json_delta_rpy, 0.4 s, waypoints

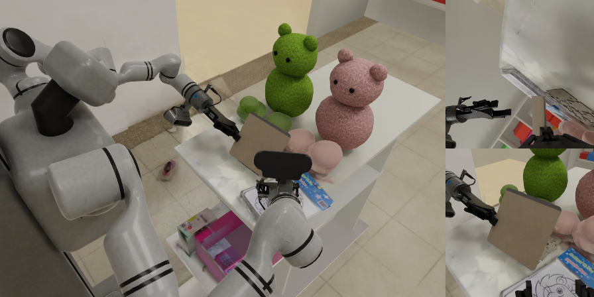R 352 -264 96, 56 56 -61, 71 -71 0, 61. L 404 -68 71, 2 -98 -17, 79 12 -61, 3. Camera -70 -580 726, 45 55 -71, 77 -64 0

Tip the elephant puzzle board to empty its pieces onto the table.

{"right": {"position": {"x": 0.1, "y": -0.1, "z": 0.1}, "rotation": {"roll": -0.4, "pitch": 0.6, "yaw": -0.5}, "grip": 1.00}, "left": {"position": {"x": 1.0, "y": 0.0, "z": 1.3}, "rotation": {"roll": 0.2, "pitch": -6.4, "yaw": -1.2}, "grip": 0.00}}
